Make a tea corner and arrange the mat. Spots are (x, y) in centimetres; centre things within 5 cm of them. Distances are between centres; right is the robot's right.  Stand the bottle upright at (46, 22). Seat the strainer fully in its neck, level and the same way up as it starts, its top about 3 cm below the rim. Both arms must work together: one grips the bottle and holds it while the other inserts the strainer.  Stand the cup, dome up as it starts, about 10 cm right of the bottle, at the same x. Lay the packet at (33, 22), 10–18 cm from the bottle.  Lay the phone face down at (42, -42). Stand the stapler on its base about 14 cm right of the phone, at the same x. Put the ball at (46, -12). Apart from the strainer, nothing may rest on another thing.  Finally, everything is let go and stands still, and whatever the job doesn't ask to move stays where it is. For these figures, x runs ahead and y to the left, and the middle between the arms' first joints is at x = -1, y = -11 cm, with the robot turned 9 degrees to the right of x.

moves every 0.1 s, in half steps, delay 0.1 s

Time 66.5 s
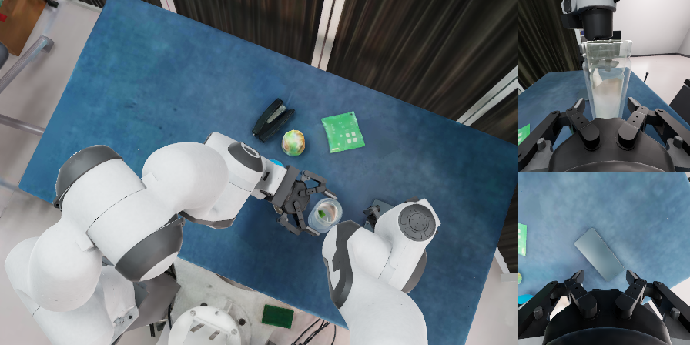C579 R567848277500600500547500412085e527705203 L537845289583534455452500412085e445718278

R500498500500500500460 L497500498498500499460
R500498500500500500460 L498500499498500499460
R500498500500500500470 L500498497498500499460
R500498500500500500480 L501498498498500499460
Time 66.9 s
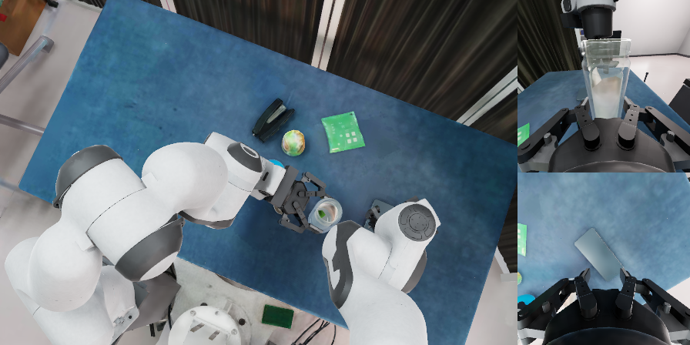C579 R567848277500600500547500412051e527705203 L537845289583534455453500412060e445718279

R500498500500500500489 L501498498500500500460
L501498498500500500460
L501498498500500500460
hold
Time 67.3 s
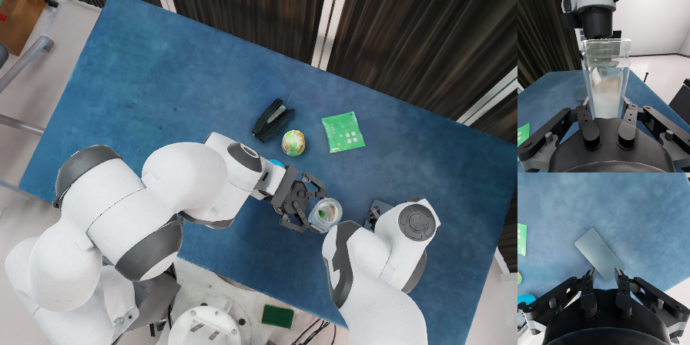C579 R567847277500600500547500412040e527705203 L537845289583534455453499412060e444717278

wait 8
L500472500
L498446503
L489420512
L480402520
L472406524
R473502510500508500500 L460408533
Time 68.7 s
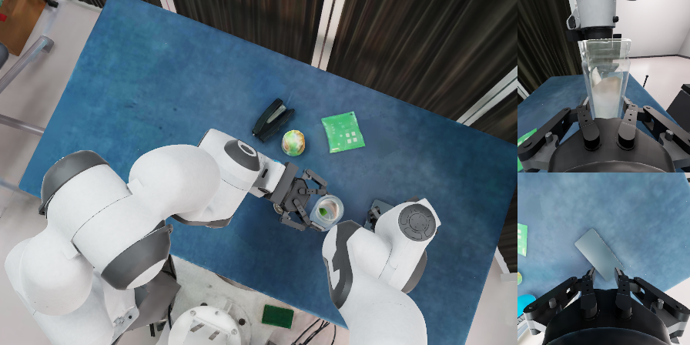C579 R567847277500600500547500412040e527705204 L536834291583533456453501412060e438713274

R446504519500518500500 L451414538
R424506528500524500500 L447418540
R408506533500526500500 L440426547
R406506535500528500500 L436434552
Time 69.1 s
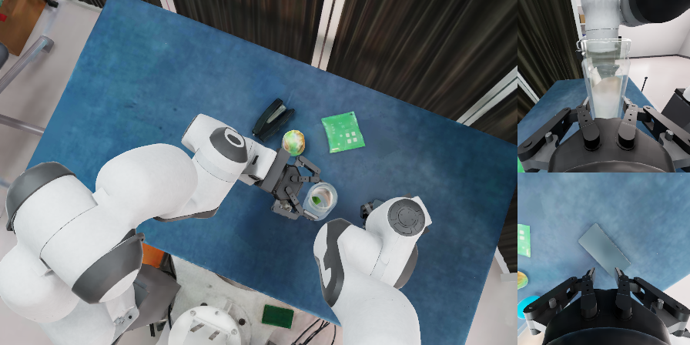C579 R559848281499600499538500408040e525705205 L530822296583534456453501412060e430707270

R410504533501528498500 L434442555
R414504531501530498500 L429460562
R414506531501530498500 L425476564
R417506530501528498500 L425488566
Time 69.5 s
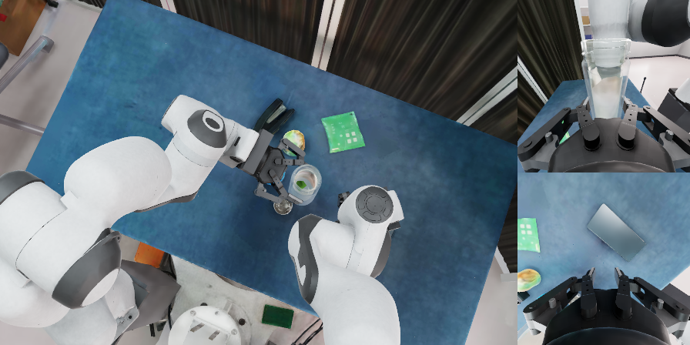C579 R545848286499600499524499403040e522705206 L521816305583534457453501412060e423704269

R416508532501528498500 L425502566
R415510534501528498500 L428512566
R416512535503528500500 L432520567
R416512539502530501500 L436534569
